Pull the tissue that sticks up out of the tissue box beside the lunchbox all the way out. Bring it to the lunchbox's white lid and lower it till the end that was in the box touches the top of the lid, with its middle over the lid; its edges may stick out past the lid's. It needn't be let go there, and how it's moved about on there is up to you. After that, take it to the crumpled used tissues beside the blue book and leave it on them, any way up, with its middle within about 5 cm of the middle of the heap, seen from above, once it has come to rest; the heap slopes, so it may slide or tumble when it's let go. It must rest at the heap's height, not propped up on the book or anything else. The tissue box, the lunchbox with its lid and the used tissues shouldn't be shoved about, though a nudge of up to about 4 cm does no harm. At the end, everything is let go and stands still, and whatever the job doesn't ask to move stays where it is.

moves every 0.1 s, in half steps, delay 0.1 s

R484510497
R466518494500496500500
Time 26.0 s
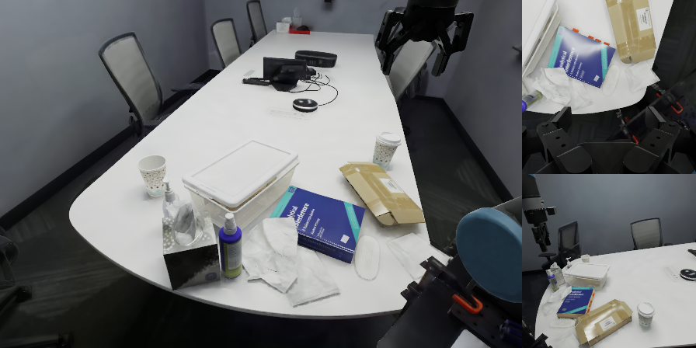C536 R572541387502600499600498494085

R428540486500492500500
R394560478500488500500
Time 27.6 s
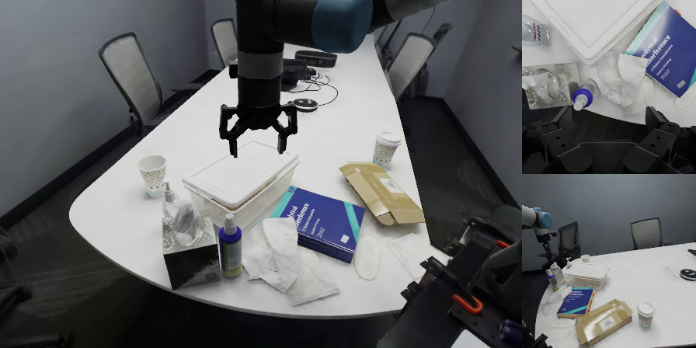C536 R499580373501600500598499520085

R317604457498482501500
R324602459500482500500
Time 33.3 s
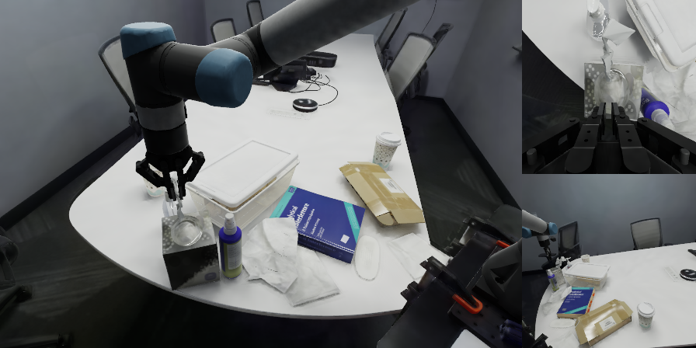C536 R461596364501600500595499532006

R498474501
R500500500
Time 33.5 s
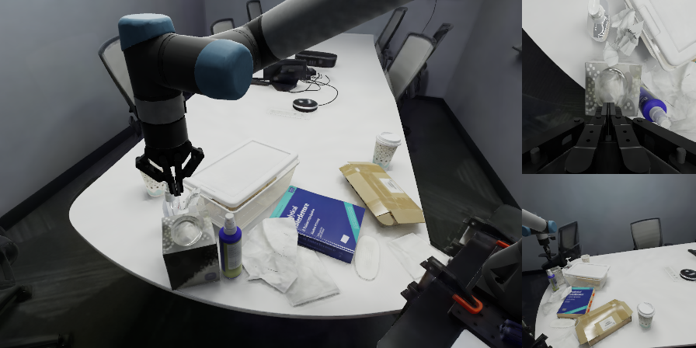C536 R461594364501600500595499532001

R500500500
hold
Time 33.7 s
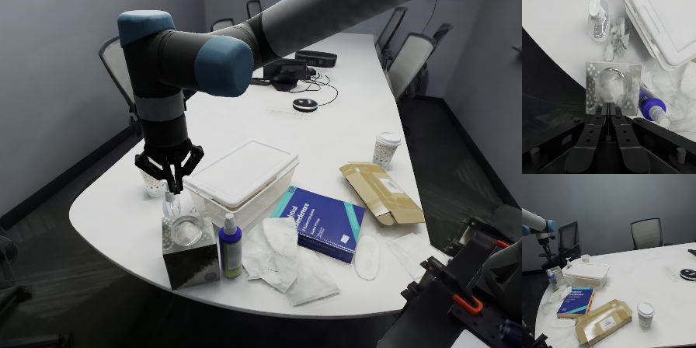C536 R461593364500600500595500532001

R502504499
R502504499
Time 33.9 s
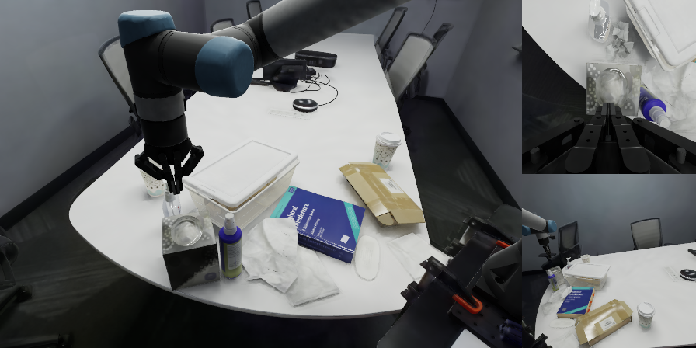C536 R461593364500600500595500532001

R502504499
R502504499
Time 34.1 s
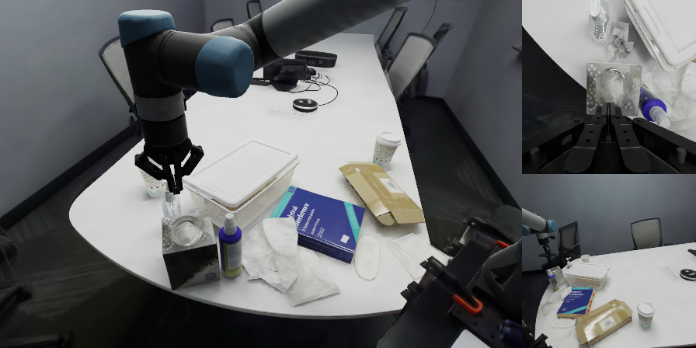C536 R461593364500600500595500532001

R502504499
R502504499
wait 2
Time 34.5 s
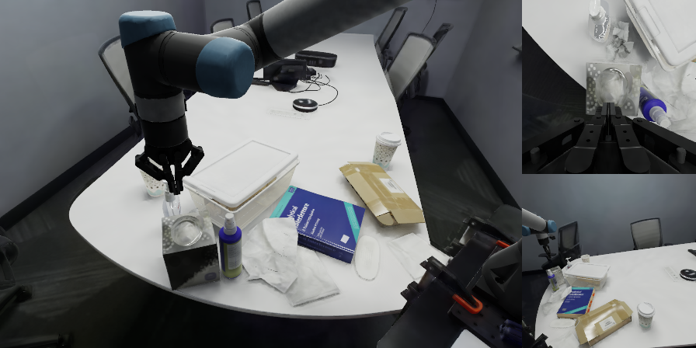C536 R461594364500600500595500532001

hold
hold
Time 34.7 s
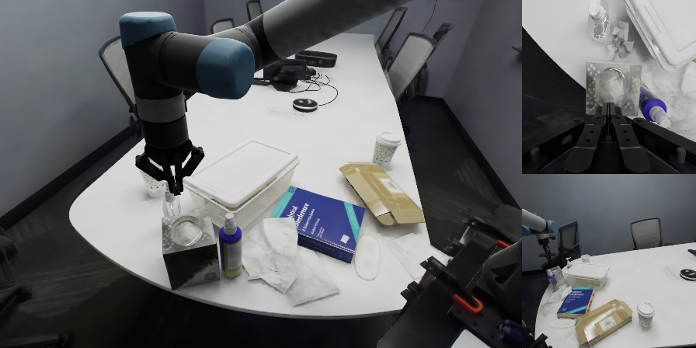C536 R461594364500600500595500532001

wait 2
R496512514499500498540
R494524527499500498540
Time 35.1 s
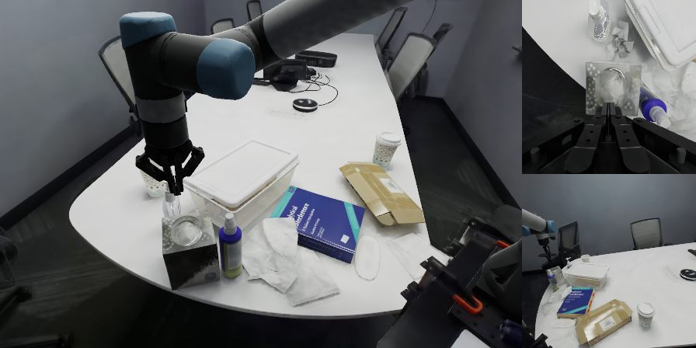C536 R461594364500600500595500532001

R491552556499498498540
R488578580499498498540
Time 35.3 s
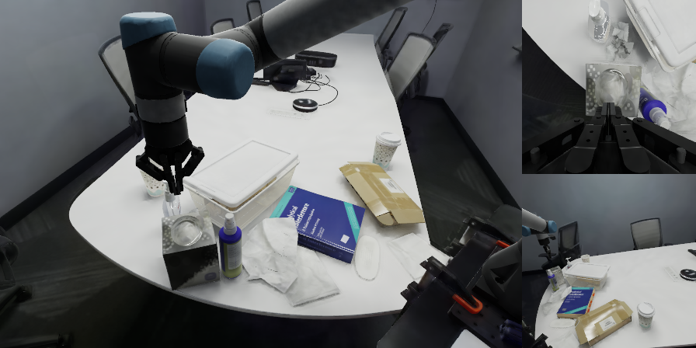C536 R461595365500600500595500532006

R486598593499496498540
R485610600499496498540
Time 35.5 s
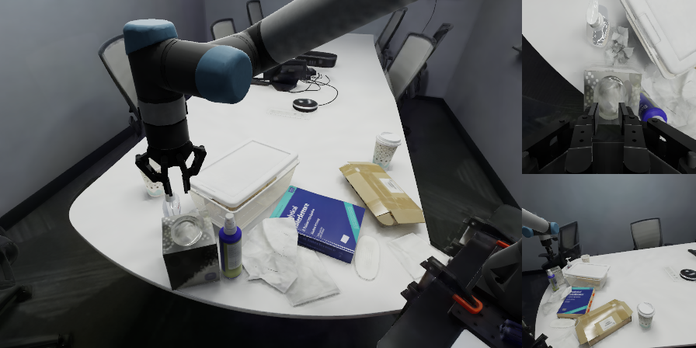C536 R460598369500600500594500533032

R487612589499496498531
R489610575499498498529
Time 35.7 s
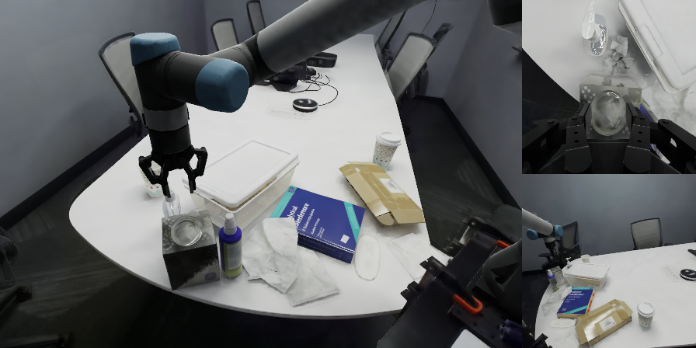C536 R459604374500600500594500534044

R494594557499500498524
R495580542500500500512
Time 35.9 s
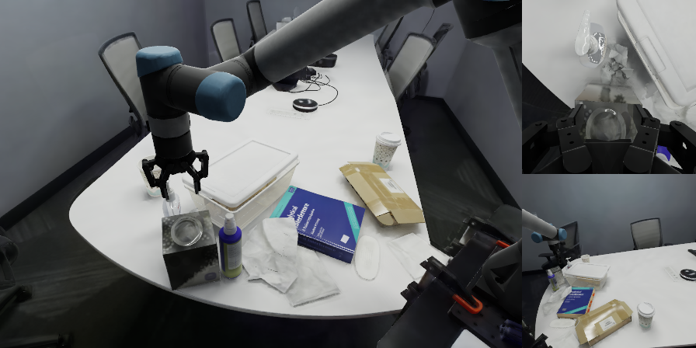C536 R458610379500600500594500534063

R496556527
R499538515
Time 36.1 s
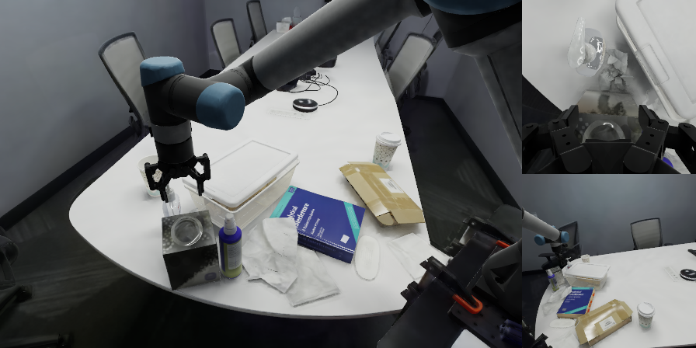C536 R458615382500600500594500534070

R499526509
R500518506
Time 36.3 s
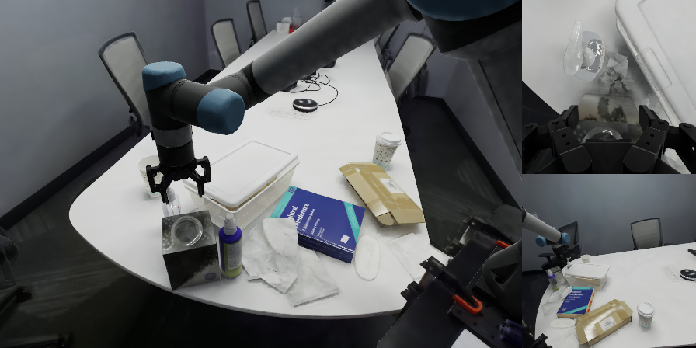C536 R458617383500600500594500534070

R501514504
R501512502
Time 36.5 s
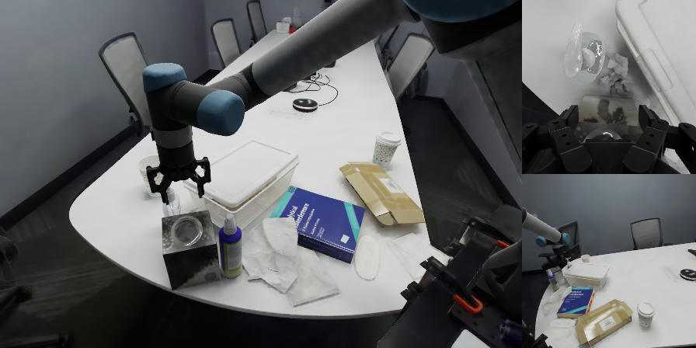C536 R458617383500600500594500535070

R501510502
R501508502
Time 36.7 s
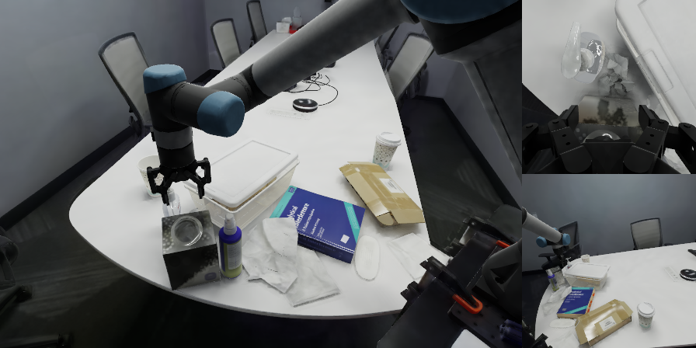C536 R458618383500600500594500534070

hold
hold
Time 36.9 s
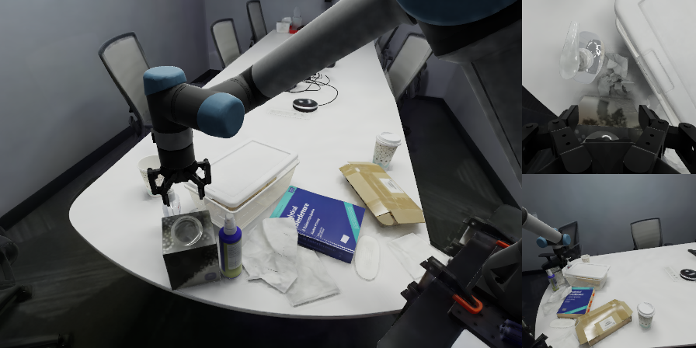C536 R458619383500600500594500534070

hold
hold
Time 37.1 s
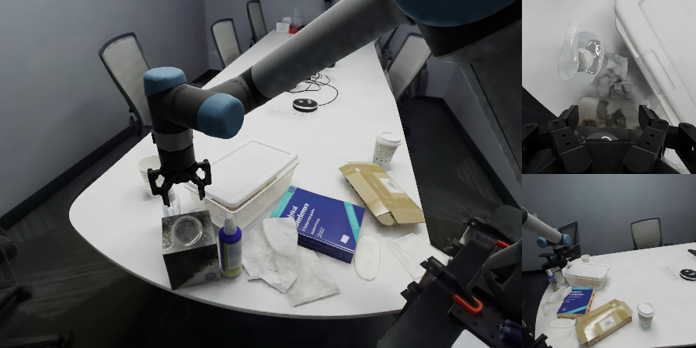C536 R458619383501600500594500534070

R500496500
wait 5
R502496499500488500490
R503496501500476500490
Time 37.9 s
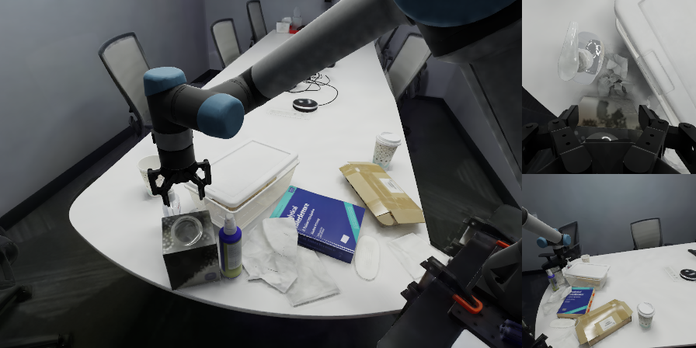C536 R458619383501600500594500535070

R506496504500452500490
R508496506500432500490
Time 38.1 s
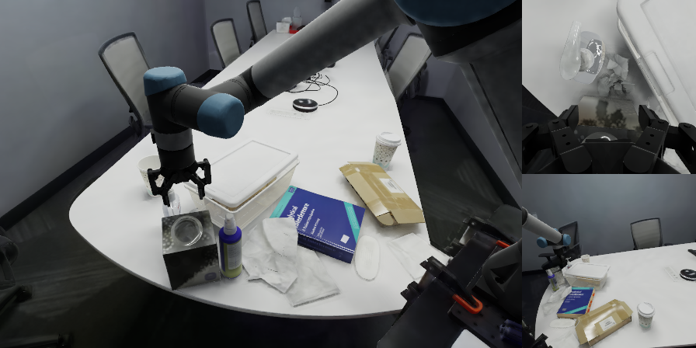C536 R458619383500600500592500538067

R511496507500418500500
R511496509500408500500
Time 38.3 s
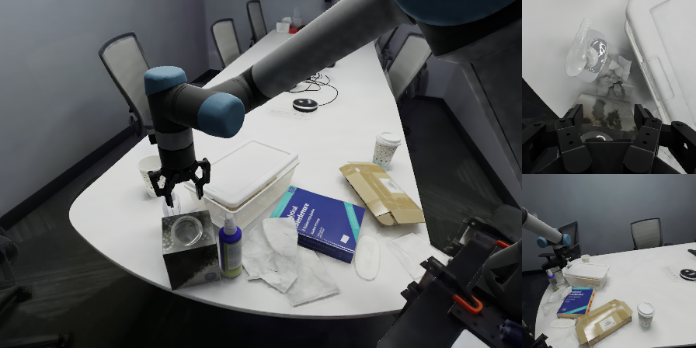C536 R458619384501600500587500550060

R511496509500404500500
R512496511500402500500
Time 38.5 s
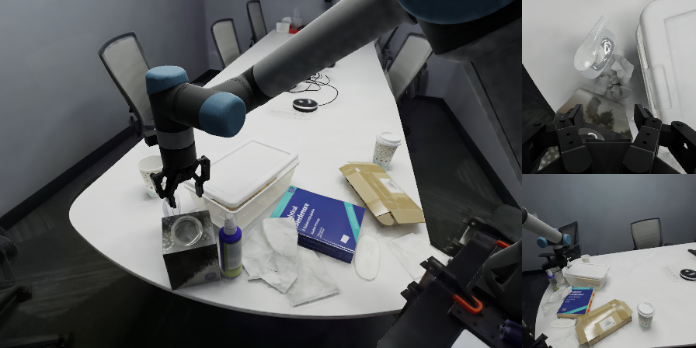C536 R459619384501600500576500565060

R512496511500400500500
R514496510500400500500
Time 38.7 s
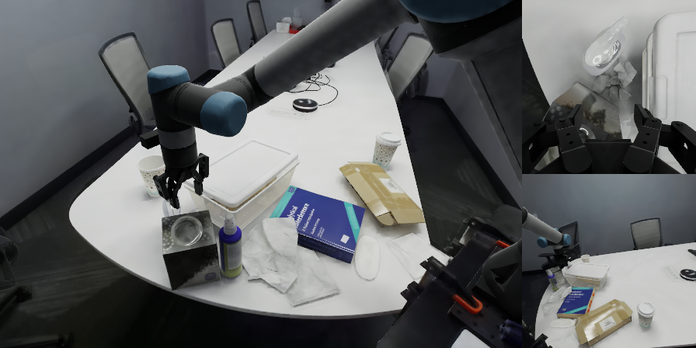C536 R459619385501600500561500579060

R514496510501398502500
R514496510501398502500
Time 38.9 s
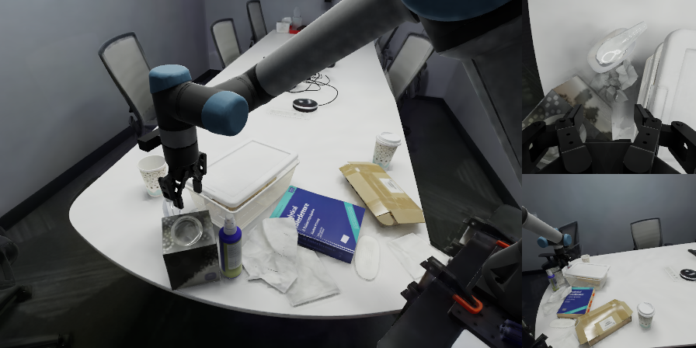C536 R460618385501600500543500590060

R511494509501398502500
R511494509500400500500
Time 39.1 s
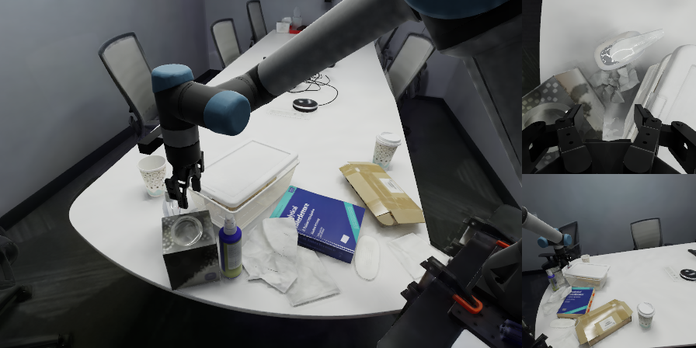C536 R461618386500600500523500597060

R511496509500400500500
R511496509500400500500
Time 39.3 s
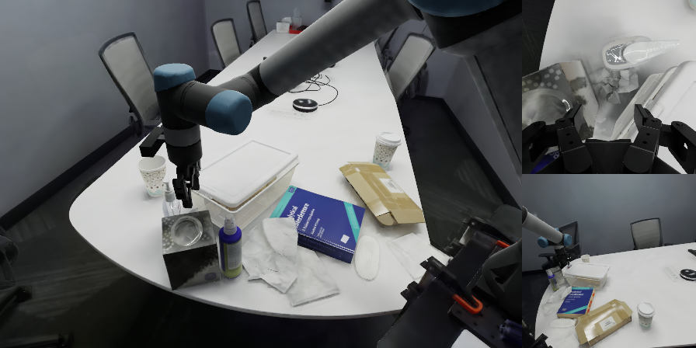C536 R462618387500600500502500600060

R511498509500400500500
R511498509500398500500
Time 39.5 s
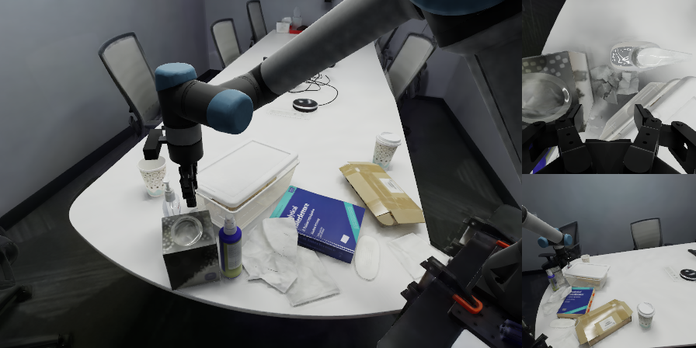C536 R462618387500600500482500598060

R511498507501402502500
R509500508501406502500
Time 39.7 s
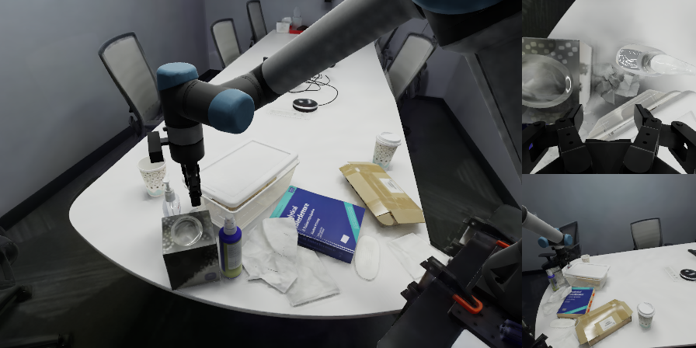C536 R463618388500600500462500592060

R509510510501418502500
R510522511500426500500
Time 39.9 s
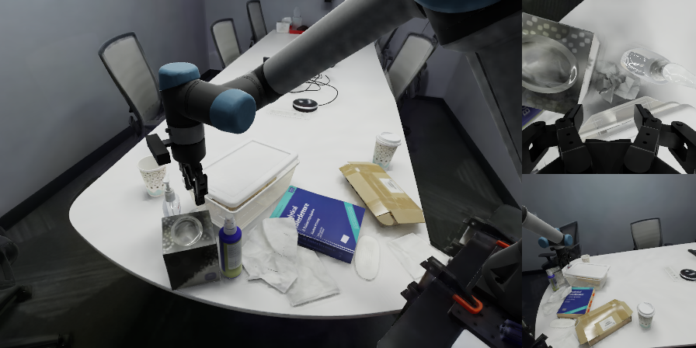C536 R463618388500600500444500583060

R508530512500440500500
R508538510500452500500
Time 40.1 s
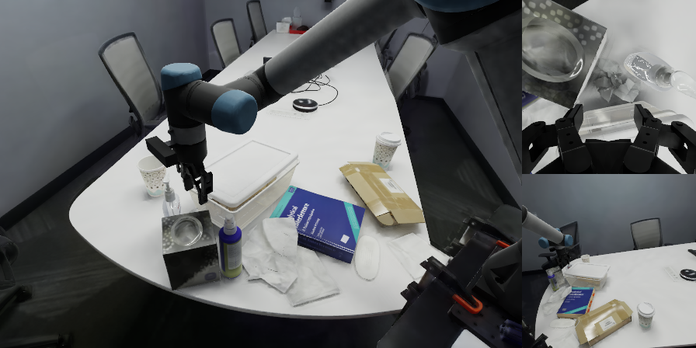C536 R464619389500600500431499573060

R506536506500468500500
R505530503499480498500
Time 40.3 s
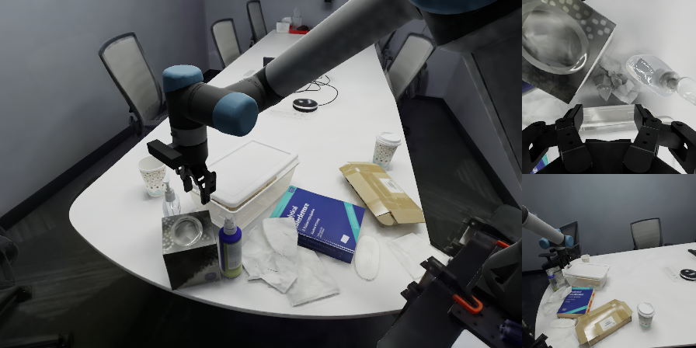C536 R464620390499600500424499565060

R504522501499490498500
R504516499
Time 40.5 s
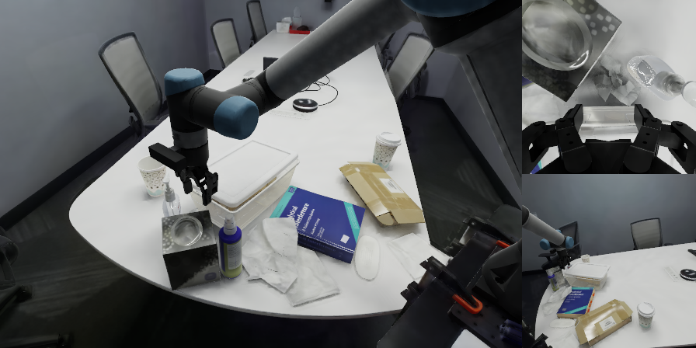C536 R464621390499600501421499561060

R504512499
R502510499
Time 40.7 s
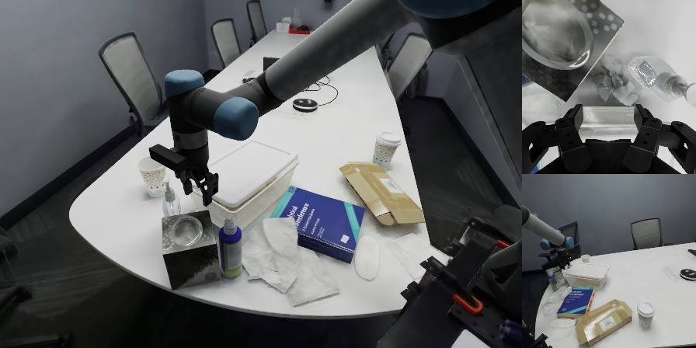C536 R464622390499600500420499560060

R502510499
R502506499
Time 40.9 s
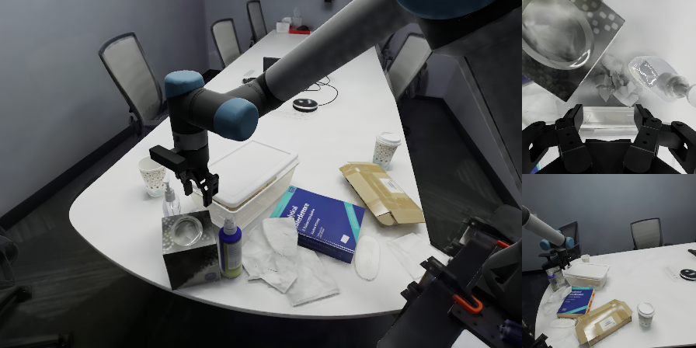C536 R464623390500600500420500560060

hold
hold
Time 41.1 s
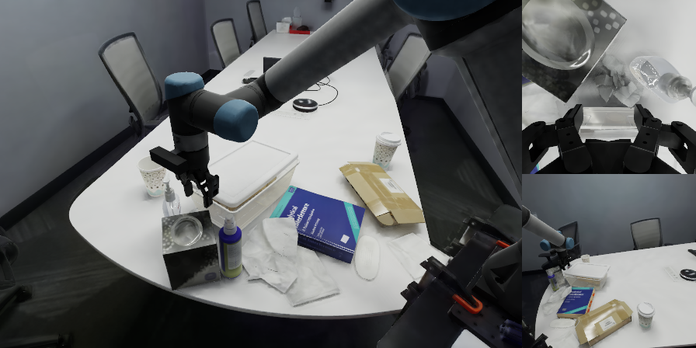C536 R465623390500600500420500560060

hold
hold
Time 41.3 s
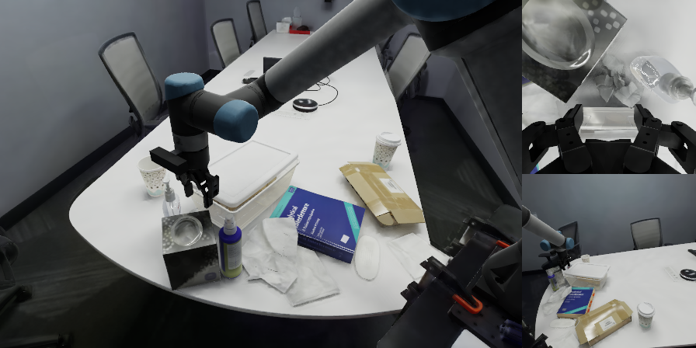C536 R465623390500600500420500560060

hold
R499512503501500504500
R499526504
R499538503504500505500
R499548503
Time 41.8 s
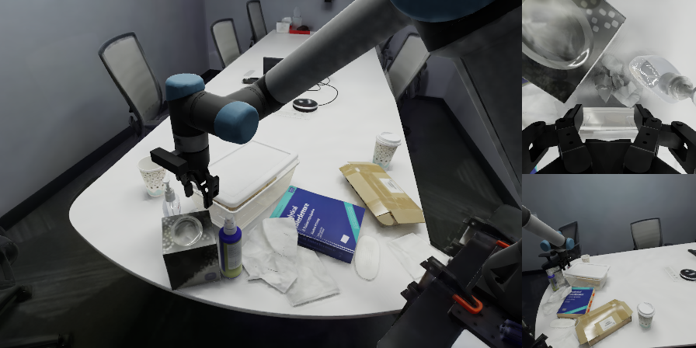C536 R464624390499600501420499560060

R500552500
R500552500
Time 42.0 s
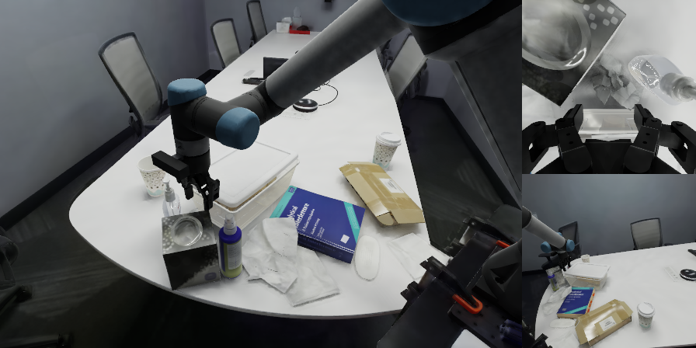C536 R464627390498600501420498560060

R501552497
R501552497
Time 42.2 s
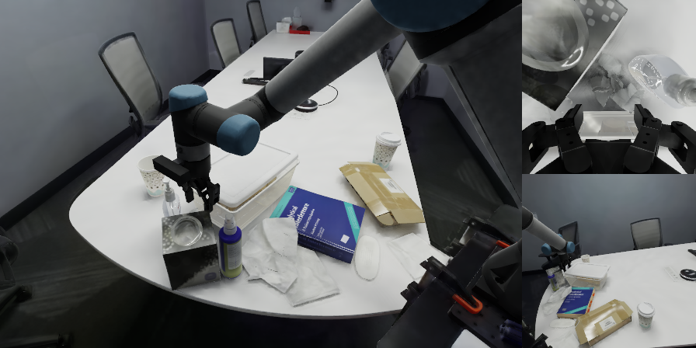C536 R464630391498600502420497560060

R501550497
R501548497
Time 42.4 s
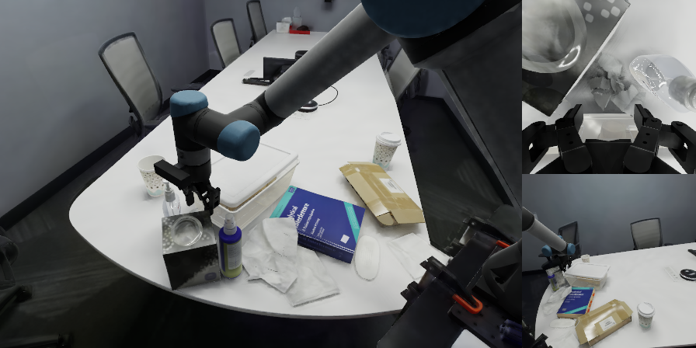C536 R464633391498600502420497560060

R501536497
R501526497
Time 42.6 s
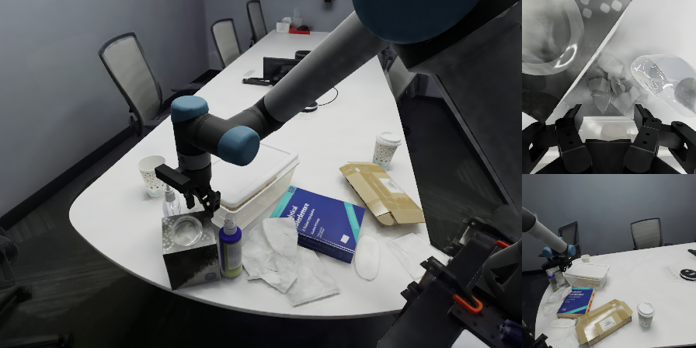C536 R464636391498600502420497560060

R501516497
R501510497
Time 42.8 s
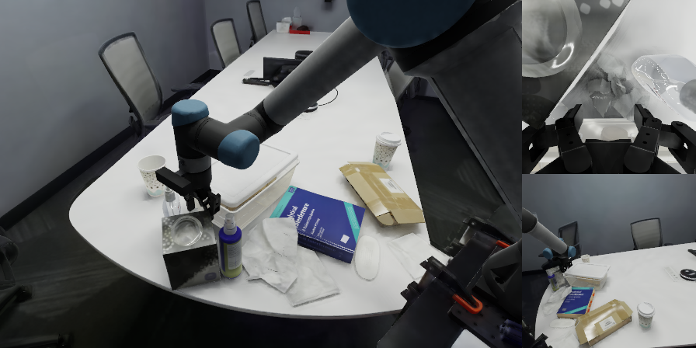C536 R464637391498600502420497560060

R501506497
hold
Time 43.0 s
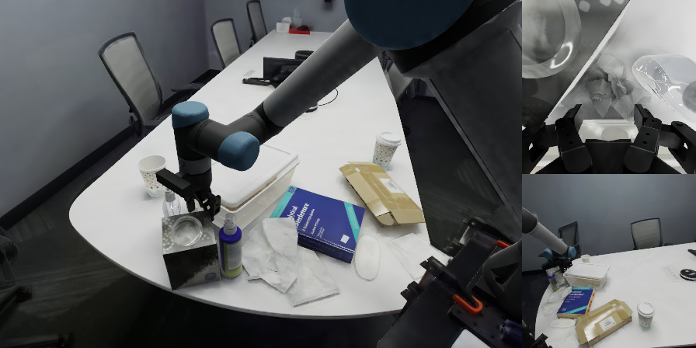C536 R464638391498600502420497560060

hold
hold
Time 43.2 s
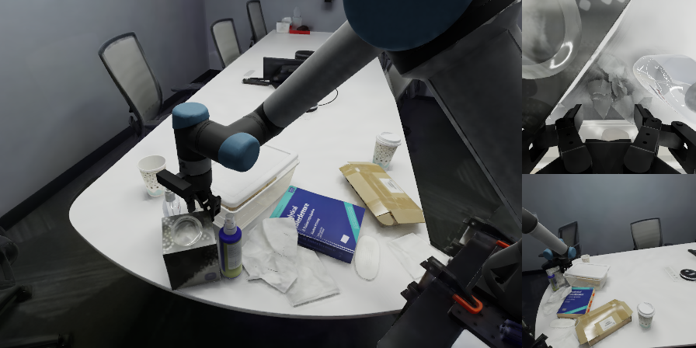C536 R464639391498600502420497560060

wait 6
R500504500
R500514500
R498522501
R500530500
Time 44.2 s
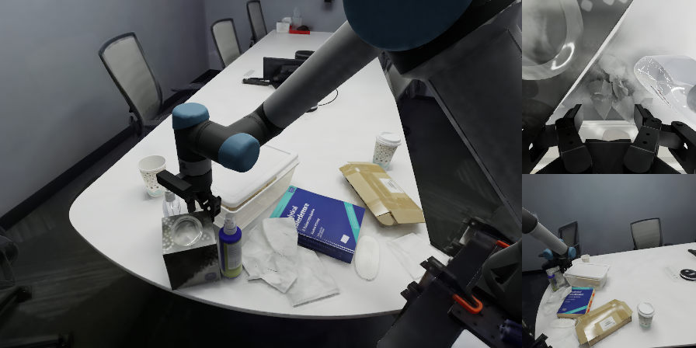C536 R464639390498600502420497560060

R500536500
R500540500
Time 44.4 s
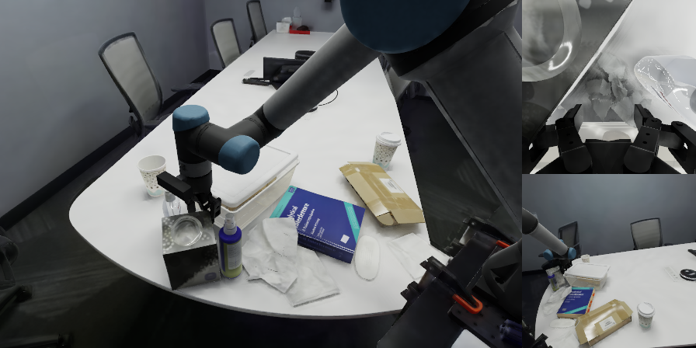C536 R464640390498600502420497560060

R500540500
R500540500
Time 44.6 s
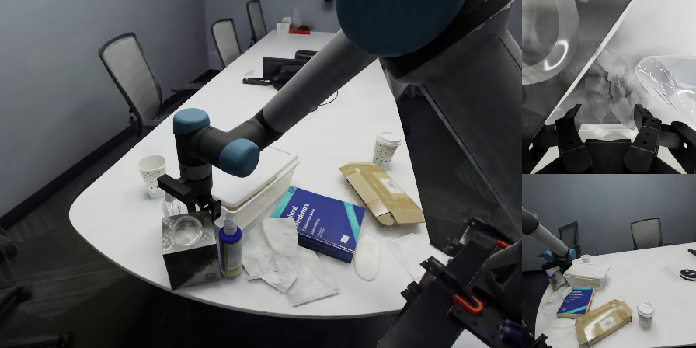C536 R464642390498600502420497560060

R500530500
R499522503
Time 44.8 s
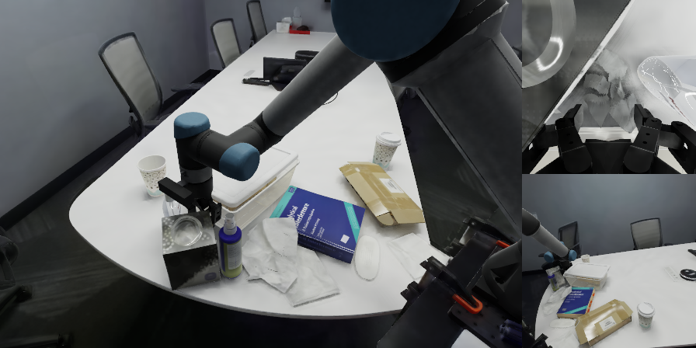C536 R465644390498600502420497560060

R499514503
R499508503
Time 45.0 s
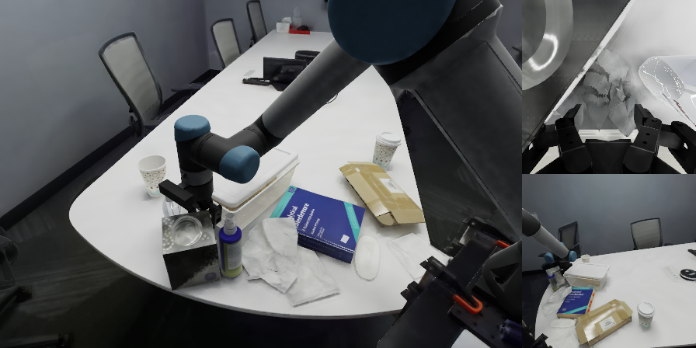C536 R465646390498600502420497560060

R499506503
R499504503
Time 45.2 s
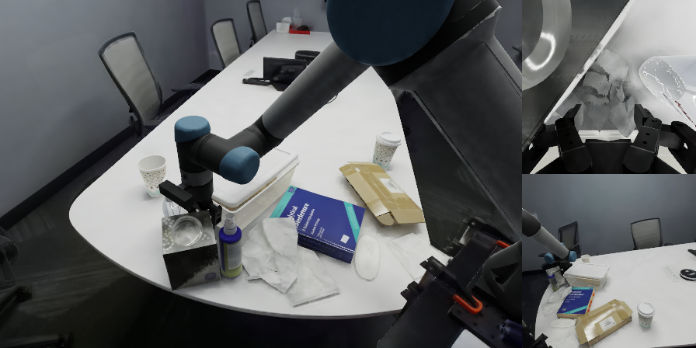C536 R465646390498600502420497560060

R499504503
hold
hold
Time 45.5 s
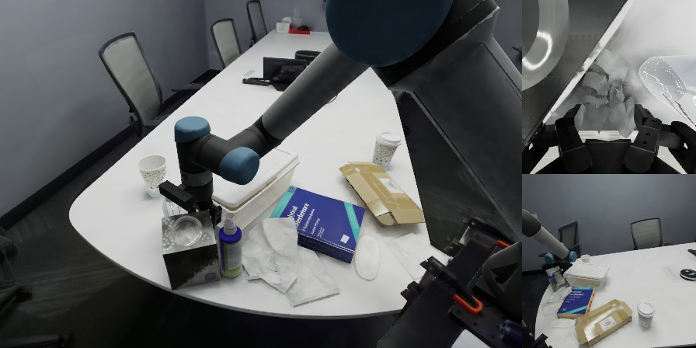C536 R464646390498600502420497560060

hold
hold
